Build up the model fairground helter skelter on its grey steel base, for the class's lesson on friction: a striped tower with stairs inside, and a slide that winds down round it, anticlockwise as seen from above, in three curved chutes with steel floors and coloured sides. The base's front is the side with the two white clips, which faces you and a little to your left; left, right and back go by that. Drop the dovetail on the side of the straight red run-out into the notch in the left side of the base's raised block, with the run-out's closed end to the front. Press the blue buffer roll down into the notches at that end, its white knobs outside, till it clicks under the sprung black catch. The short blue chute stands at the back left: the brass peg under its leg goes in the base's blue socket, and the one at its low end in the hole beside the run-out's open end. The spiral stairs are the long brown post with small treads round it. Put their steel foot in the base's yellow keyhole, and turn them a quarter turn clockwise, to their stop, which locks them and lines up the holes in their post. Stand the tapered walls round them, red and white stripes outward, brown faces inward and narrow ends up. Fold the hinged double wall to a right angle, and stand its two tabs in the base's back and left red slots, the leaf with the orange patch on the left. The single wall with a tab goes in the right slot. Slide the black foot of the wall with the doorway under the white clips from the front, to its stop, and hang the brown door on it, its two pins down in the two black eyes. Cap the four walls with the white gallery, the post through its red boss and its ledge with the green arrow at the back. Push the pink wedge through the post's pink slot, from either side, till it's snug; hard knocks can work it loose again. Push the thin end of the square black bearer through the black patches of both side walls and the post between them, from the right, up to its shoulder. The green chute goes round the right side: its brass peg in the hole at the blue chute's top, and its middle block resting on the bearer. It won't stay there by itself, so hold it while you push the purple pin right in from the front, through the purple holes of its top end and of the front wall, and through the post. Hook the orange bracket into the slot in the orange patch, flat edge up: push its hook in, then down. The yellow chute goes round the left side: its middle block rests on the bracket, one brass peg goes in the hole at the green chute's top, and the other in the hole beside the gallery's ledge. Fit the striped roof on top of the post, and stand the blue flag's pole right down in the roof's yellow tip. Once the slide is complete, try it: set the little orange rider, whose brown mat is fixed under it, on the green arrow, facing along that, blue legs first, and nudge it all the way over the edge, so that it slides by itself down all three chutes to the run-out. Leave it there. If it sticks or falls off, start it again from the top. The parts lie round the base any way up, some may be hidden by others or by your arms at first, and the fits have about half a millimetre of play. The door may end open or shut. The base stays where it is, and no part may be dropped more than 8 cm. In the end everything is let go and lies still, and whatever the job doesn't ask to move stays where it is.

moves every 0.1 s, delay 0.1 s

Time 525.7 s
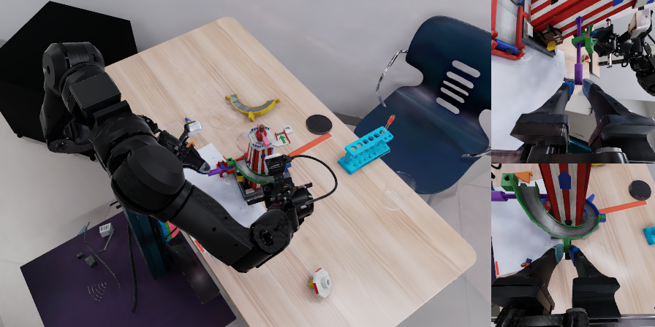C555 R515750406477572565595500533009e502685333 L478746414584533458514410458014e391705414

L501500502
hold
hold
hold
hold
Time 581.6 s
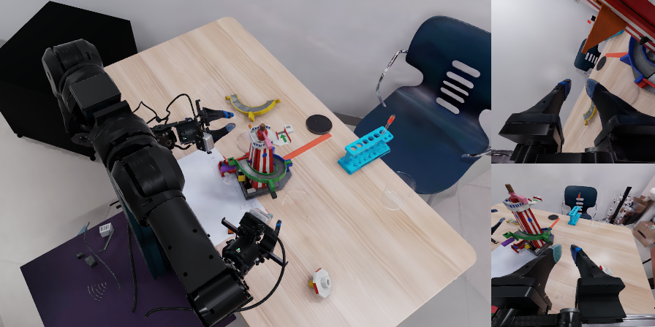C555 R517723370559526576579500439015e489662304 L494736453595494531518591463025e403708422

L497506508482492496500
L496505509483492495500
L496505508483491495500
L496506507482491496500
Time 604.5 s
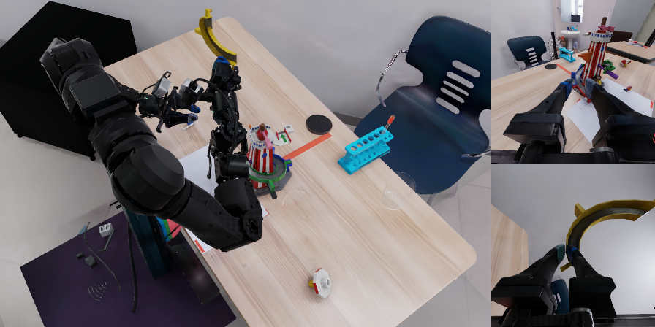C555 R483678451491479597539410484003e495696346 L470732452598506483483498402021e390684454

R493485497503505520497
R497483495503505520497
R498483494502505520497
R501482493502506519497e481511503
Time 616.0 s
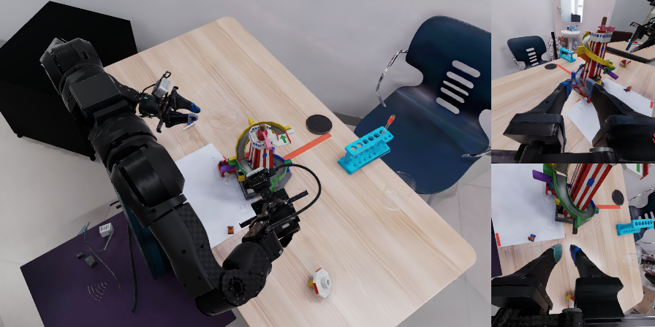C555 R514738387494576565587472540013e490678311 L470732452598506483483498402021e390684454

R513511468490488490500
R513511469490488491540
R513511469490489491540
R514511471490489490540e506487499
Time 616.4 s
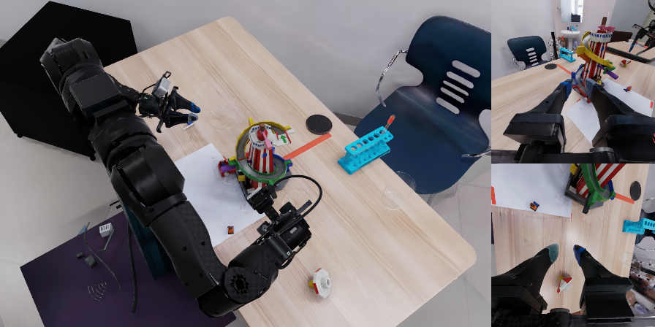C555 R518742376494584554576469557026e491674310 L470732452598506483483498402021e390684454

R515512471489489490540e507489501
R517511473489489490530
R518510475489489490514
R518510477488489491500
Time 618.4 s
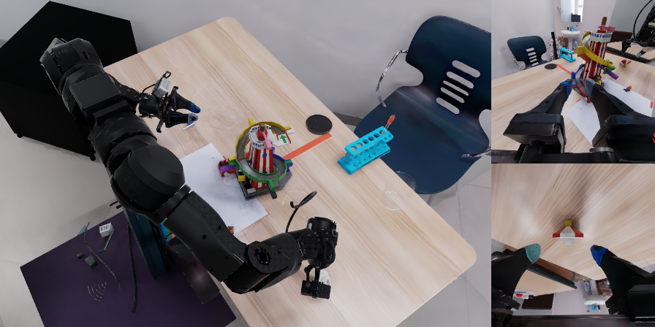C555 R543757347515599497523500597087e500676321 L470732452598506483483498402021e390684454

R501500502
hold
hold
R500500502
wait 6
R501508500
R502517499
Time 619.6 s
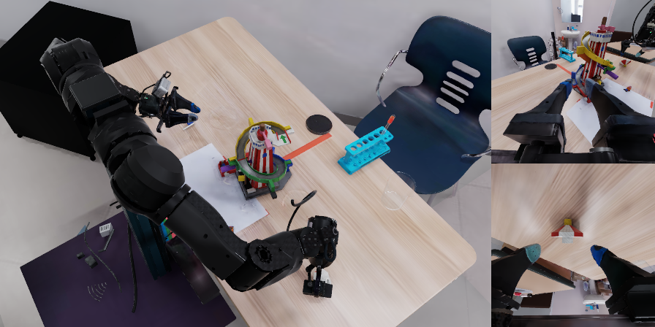C555 R545758348516599496522500598087e501677322 L470732452598506483483498402021e390684454

R502520497
R502519495
R503514495
R502512496
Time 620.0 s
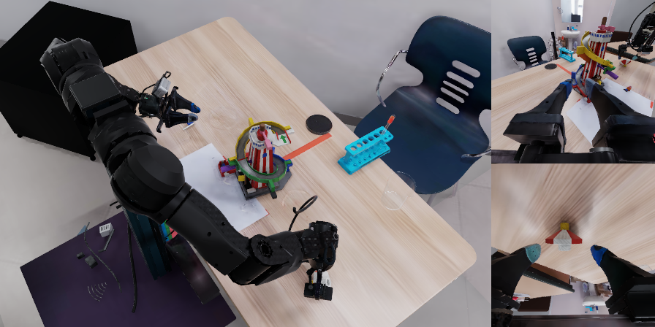C555 R546764349515599497521500598087e501681326 L470732452598506483483498402021e390684454

R502509496
R501508496
R501506497
R500505497
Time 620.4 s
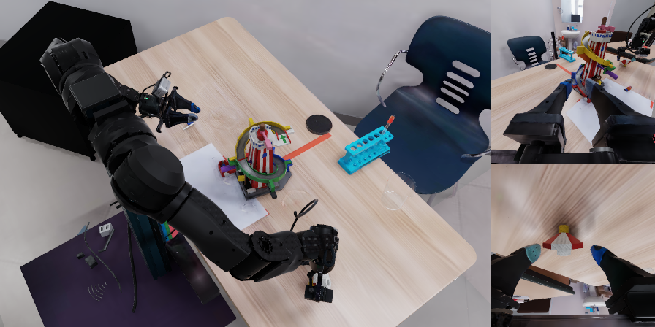C555 R546767348515599497522500598087e502682329 L470732452598506483483498402021e390684454

R500503497500500500460
R500502497500500500460
R500501496499500500460
R499501497499500500460
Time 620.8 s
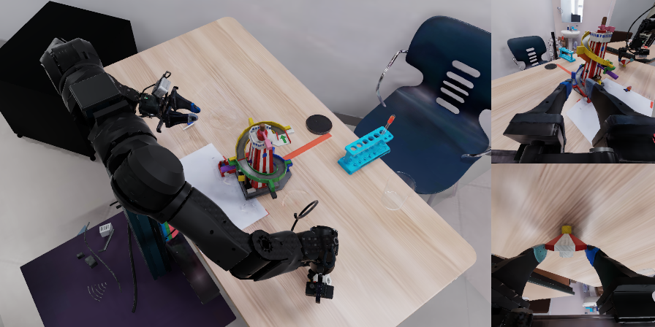C555 R547768348516599497521499598066e502683329 L470732452598506483483498402021e390684454

R500501497499500500460
R499501498499500500460
R500498497
R501495497
R500491498
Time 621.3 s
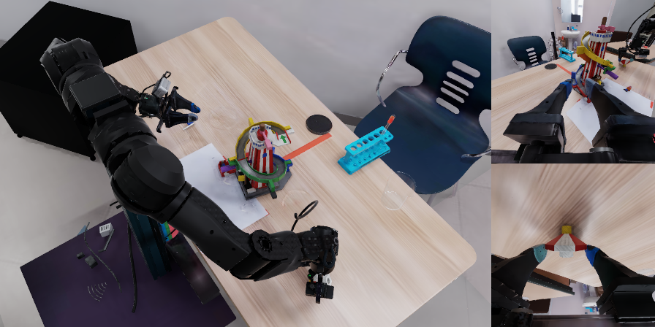C555 R546768348515599497521500598066e502683329 L470732452598506483483498402021e390684454

R501488499
R501484501
R502480503
R503477503
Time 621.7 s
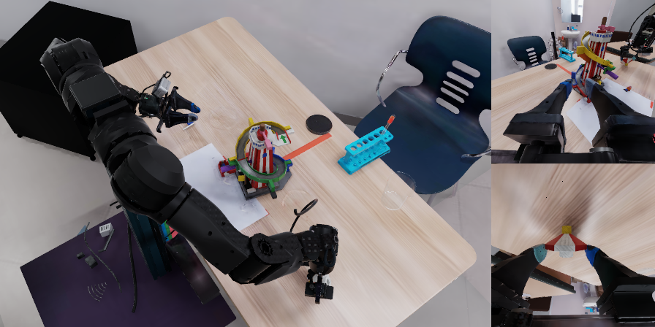C555 R546764346515599495521502598066e501680326 L470732452598506483483498402021e390684454

R502476504
R502484503
R502492503
R501497502
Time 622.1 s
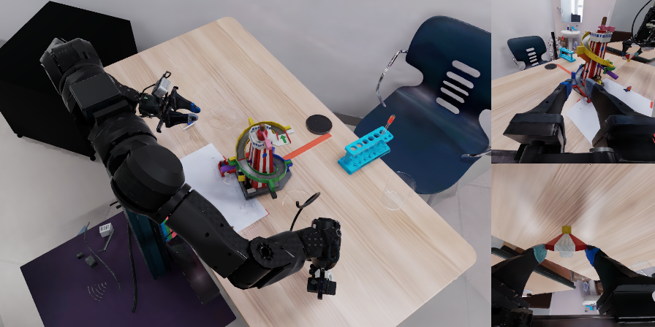C555 R546758347515599495521502598066e502677323 L470732452598506483483498402021e390684454

R501497502
R501497502
R501497501
R501498501
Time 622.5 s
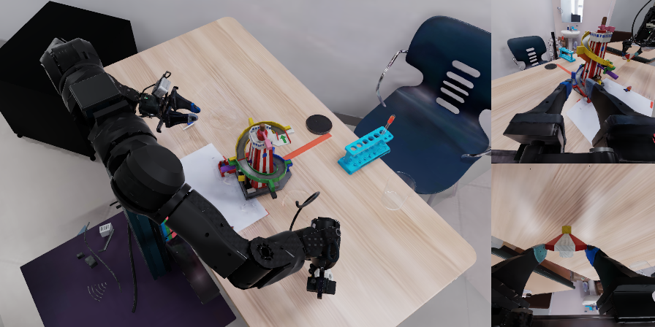C555 R546758347515599495521502598066e502677323 L470732452598506483483498402021e390684454

R501499501
R501499502
hold
hold
hold
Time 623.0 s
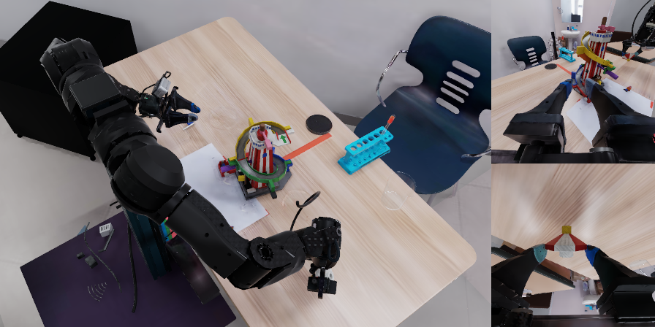C555 R546757347515599496521501598066e502676323 L470732452598506483483498402021e389684454

hold
R499496505503501503490 L499502503499498503500
R497491510506502506490 L498504505498495507500
R497484516510503509490 L495507508497493512500
R497480518513505511490 L493509511497493515500
R497477519514506511490 L493509512497493516500
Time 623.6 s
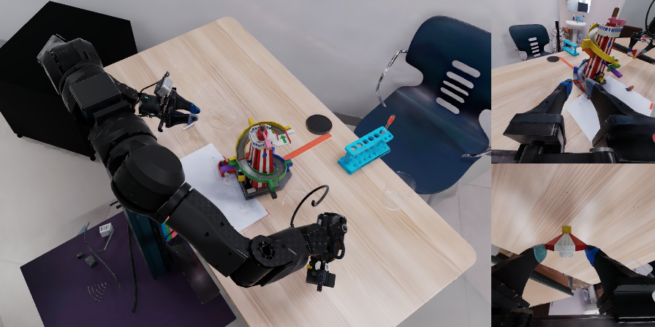C555 R544753353504600506523493597066e503675323 L470735454598517489491492401021e388681455

R497477518514505511490 L493508512497492517500
R495478519514505512490 L493507512497492517500
R495478519514506512490 L493507512497493516500
R494478520514505512490 L494507512497493516500
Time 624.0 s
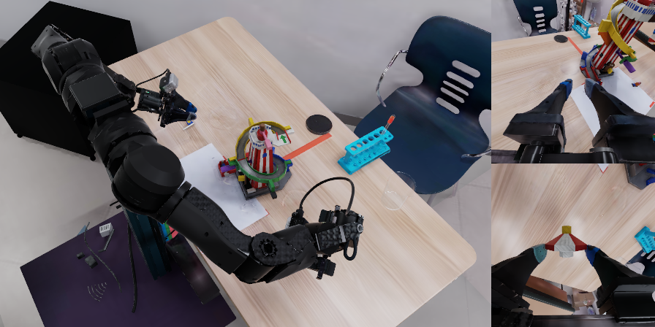C555 R541744361488596526533479592066e504673323 L467739458592539499505485401021e386676457

R493478520514505512490 L495507513497492516500
R492479521515505512490 L496506513497492516500
R491479521515505512490 L497504514498492515500
R491480521514505512490 L498504514498492515537
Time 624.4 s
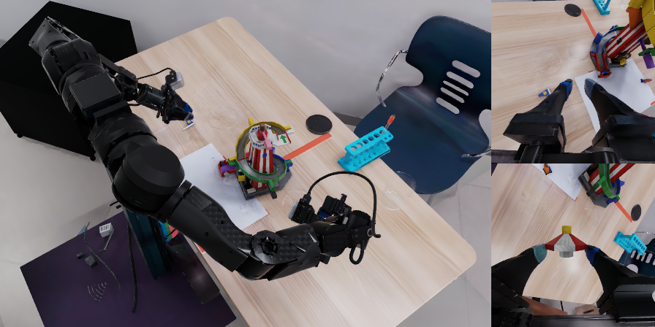C555 R537735369475585546544467584066e505673324 L464744462579561505520482404021e386672458

R491480521514505512490 L498504515497492515537
R490480521514505512490 L499503515497492515524
R489481521514506512490 L500503515498492514506
R488483520514506513490 L501503514498492514500e505512498
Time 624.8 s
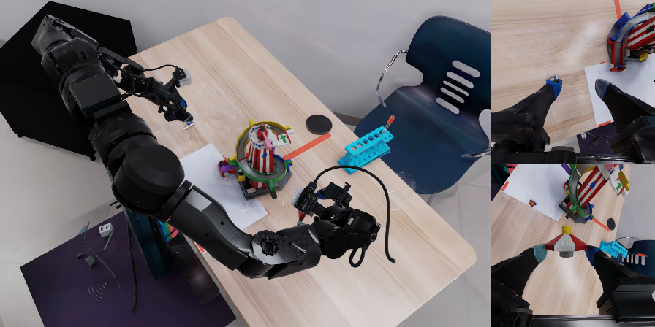C555 R534726378466569564555459572066e505673325 L460748467561579510535484408057e387672459

R486483521514505513490 L502504513497492514500e507516497
R486483522514504513490 L501505513496491513500
R486484522515504513490e500500500 L498508510495491515500
R486484522515505513490e500500500 L501505513497491514500
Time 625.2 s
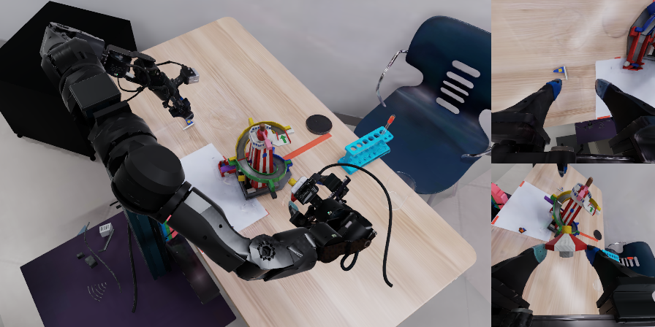C555 R530718387462546580568456558066e503675324 L458751471540591511549489413057e391677459

R486489519511504512490 L503505513497492514500
R487487520513505513490 L502505513497492514500
R487488521513505513490 L503505513497491514500e526517499
R486489523513505514490 L504504512497492512500e525515499
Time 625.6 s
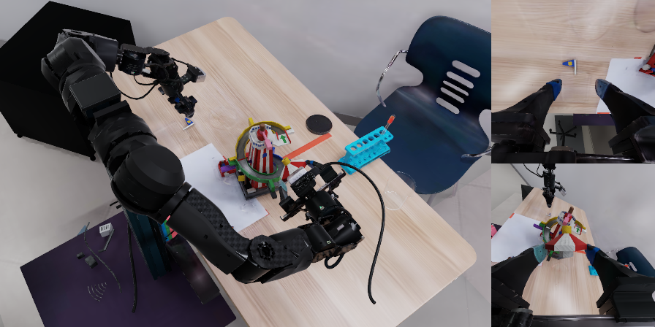C555 R525711395462523590580459544066e502677324 L455755475516598509560498420057e398682460

R486489523513505514490 L505505508496493510500
R486491523513505513490e498507504 L504507507498495508500
R486491523514505513490e499507506 L504509506499496506500
R485494523512504513490 L504511504499498502500
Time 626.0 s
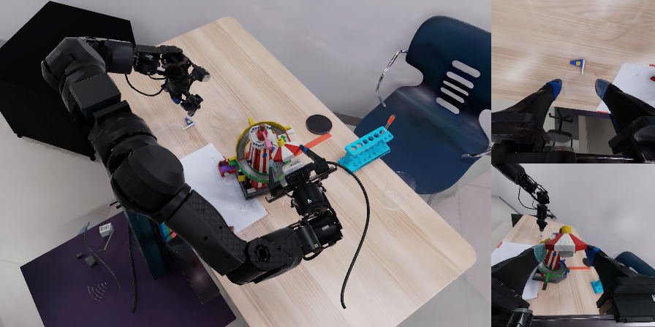C555 R521706404468498595590467530066e501682326 L455758479501600506566504425057e406686459

R485493524513504514490 L504513502
R485495525513504514490 L502508501
R486495525513505514490 L501503500
R486495525513505514490
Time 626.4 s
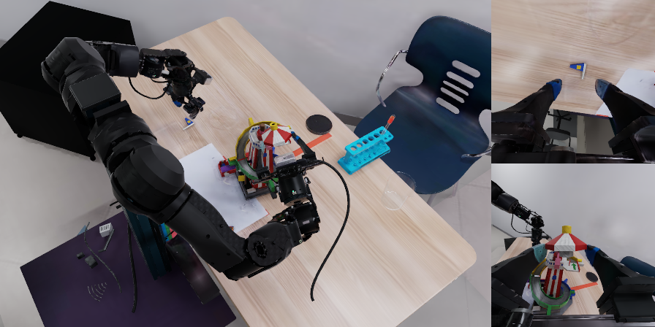C555 R516702413476474594596480519066e499687330 L455762479499600505568504426057e409688458

R487497523512504513490
R491499516508503509490
R495501513506503507490
R497501511506503507490e498506513
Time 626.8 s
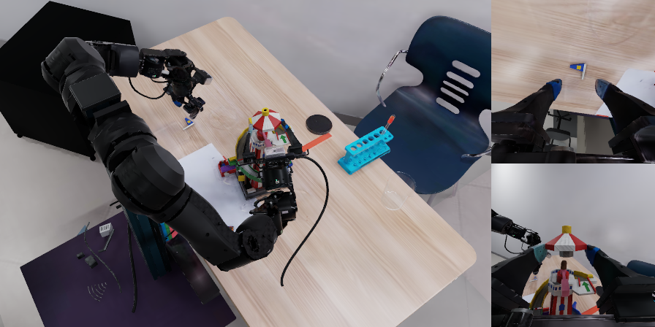C555 R512700422485458589599492512066e495694336 L455762479500600505568504426057e409688458

R495501510505502506490e499504512
R494505509503500504490
R497504507503501504490
R497504507502501504490
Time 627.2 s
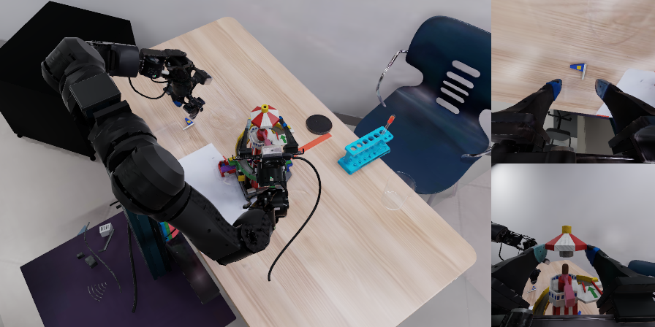C555 R510700425491451587600498509066e494696340 L455762479499600505567504426057e409688458

R498507503
R499510501
R499512501
R498509501
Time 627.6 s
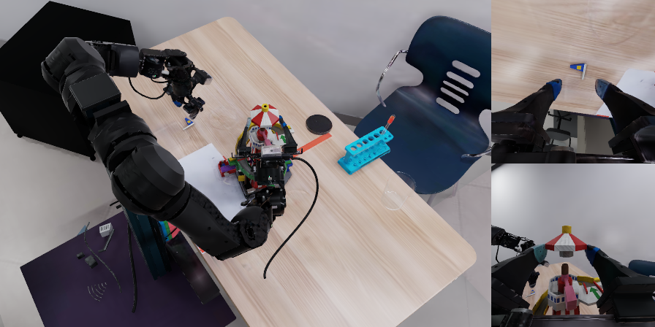C555 R511702426493449586600500508066e493697343 L455762479499600505567504426057e409688458

R498506501
R499503500
R498503500
R498503500
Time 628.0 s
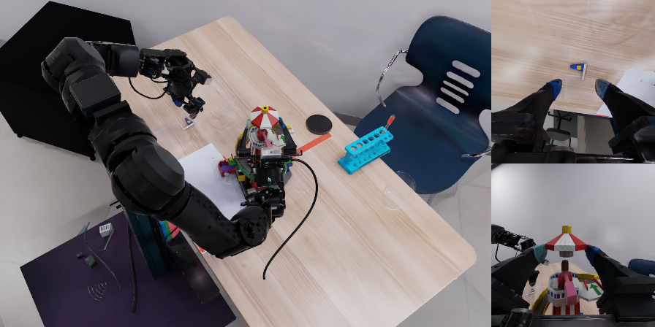C555 R510703426493449586600501508066e493697344 L455762479500600506567504426057e409688458

R498502500
R499502501
hold
hold
hold
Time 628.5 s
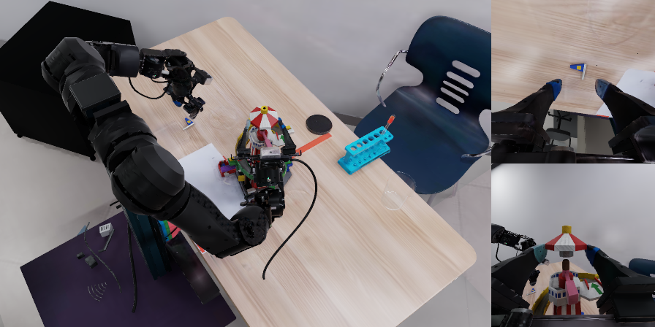C555 R510703426493449586600501508066e493697344 L455762479500600506567504426057e409688458

hold
R500501499
R499503498501500500490
R500504498
R500505500
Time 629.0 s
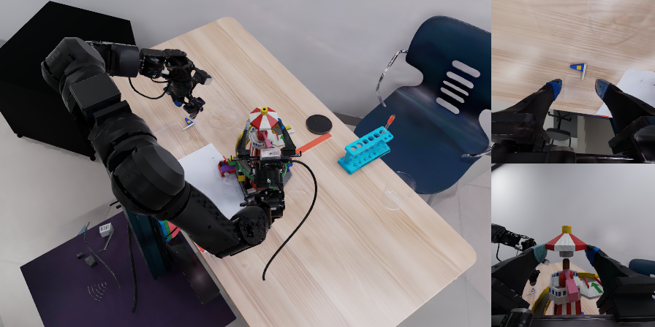C555 R510704426493448585600501508066e493698345 L455762479500600506567504426057e409688458

R501504500
R501504501
R501503501
R500503501
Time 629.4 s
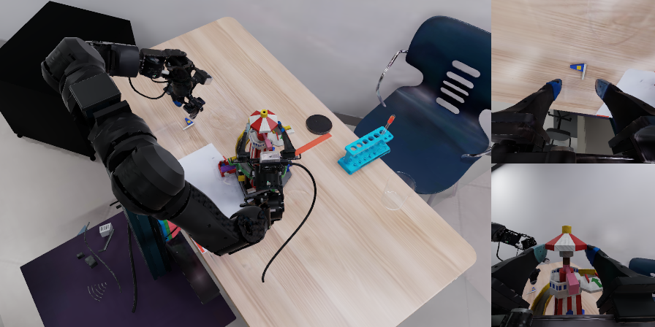C555 R510706426494448585600501508066e492698346 L455762479500600506567504426057e409688458

R500504501
R500507501
R500507501
R501504501
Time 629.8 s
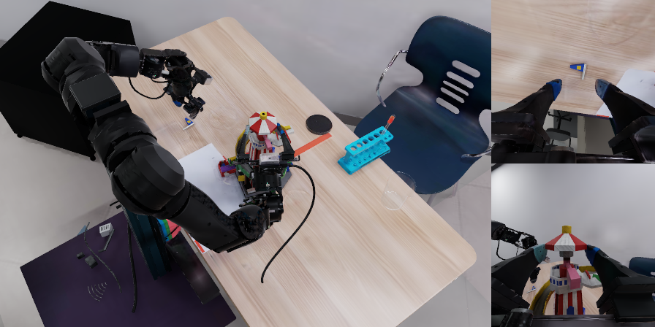C555 R510708426494448585600501508066e492699348 L455762479500600506567504426057e409688458

R501502501
R501502501
R501503501
R501502501
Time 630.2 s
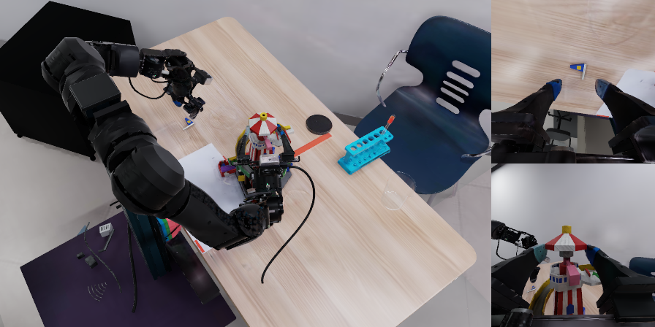C555 R510709426494448585600501508066e491699349 L455762479500600506567504426057e409688458

R500502500
R501502500
hold
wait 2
R500501500499501500514
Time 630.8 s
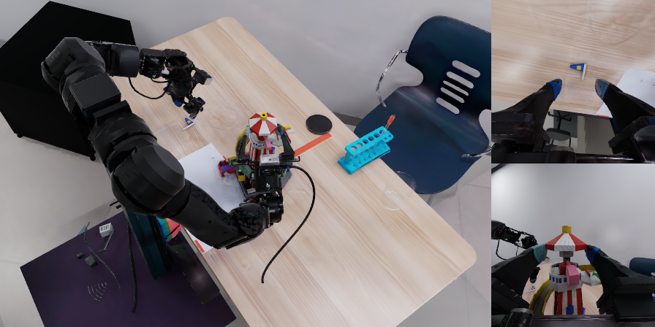C555 R510709426493447585600501508066e491699350 L455762479500600506567504426057e409688458

R500501500500501500510
R500501500500500500508
hold
hold
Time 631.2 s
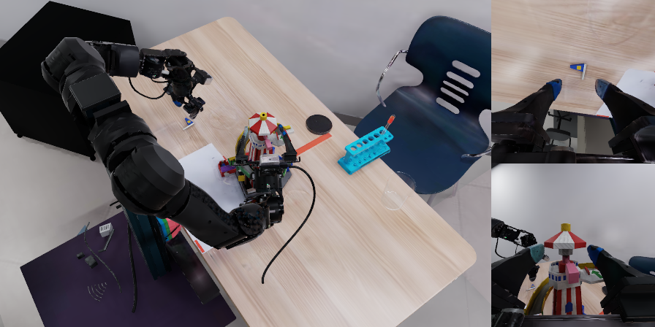C555 R510710426494449586600501508075e491699350 L455762479500600506567504426057e409688458

hold
R501500496 L501508501
R502503492 L502515501
R502509487 L501519499
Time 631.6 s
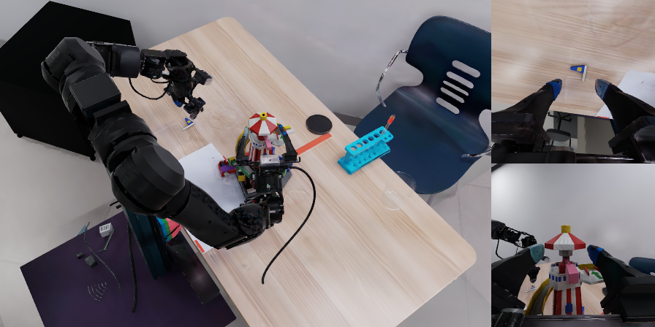C555 R510709425494447585600501508075e491699350 L455763480500600506567505426057e410689458

R501513483 L500520498
R500511488 L499516498
R500505495 L499513498
R502500499 L499510499
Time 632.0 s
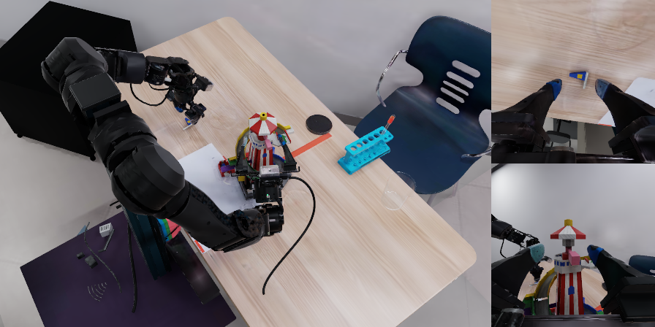C555 R510713421493448585600501509075e490700349 L456770480500600506567504426057e413691456

L499508499
R502500499 L500505499
L500504500
L500503500500501500460
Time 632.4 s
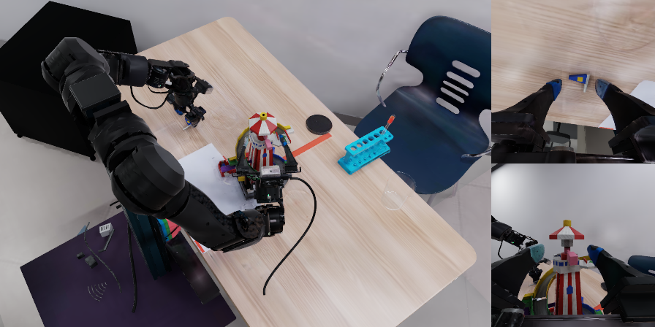C555 R510713421493448585600501509075e490700349 L455772480500600506567504426057e415692455

L500501500500500501460
L501500499500500500460
L501500500500500500466
L499500500500500500466
